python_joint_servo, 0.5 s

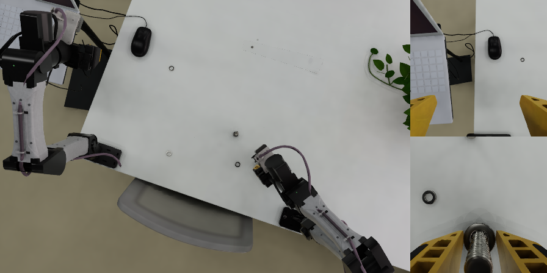R joints 55 70 27 -19 0 -1, 149 -182 33, 26 40 -88, 83 -56 0, 35. L joints 13 76 99 -84 6 11, 273 443 315, 49 0 -87, 1 -100 0, 94. Camera 72 8 1246, 8 3 -100, 32 -95 0
right.servo_j([0.962, 1.222, 0.469, -0.324, 0.000, -0.016])
right.gripper.move(0.035)
left.servo_j([0.221, 1.333, 1.720, -1.462, 0.110, 0.188])
left.gripper.move(0.094)

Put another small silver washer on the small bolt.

right.servo_j([0.963, 1.216, 0.469, -0.324, 0.001, -0.016])
right.gripper.move(0.053)
